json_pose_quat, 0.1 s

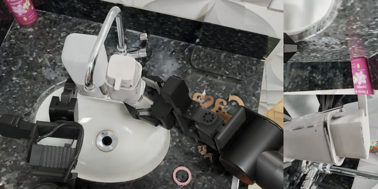R 435 98 29, 33 86 -38, 94 -35 2, 69. L 416 258 27, 90 20 -39, 40 0 92, 0. Camera 164 13 750, 35 9 -93, 26 -97 0
{"right": {"position": [0.435, 0.098, 0.029], "rotation": [0.311, -0.681, -0.477, -0.461], "gripper": 0.069}, "left": {"position": [0.416, 0.258, 0.027], "rotation": [0.327, 0.549, 0.626, 0.447], "gripper": 0.000}}

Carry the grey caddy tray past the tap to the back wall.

{"right": {"position": [0.422, 0.089, 0.041], "rotation": [0.330, -0.670, -0.476, -0.464], "gripper": 0.031}, "left": {"position": [0.418, 0.209, 0.027], "rotation": [0.356, 0.580, 0.599, 0.422]}}
